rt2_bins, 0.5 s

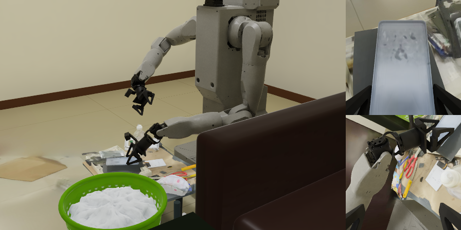R 400 -178 263, 27 84 -47, 30 -53 -79, 88. L 592 -30 73, 63 -34 -70, -47 -88 1, 73. Camera 1364 1494 927, -53 -78 -34, -83 56 0

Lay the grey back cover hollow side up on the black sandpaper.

0 128 130 124 113 123 120 0 131 131 120 131 132 130 76
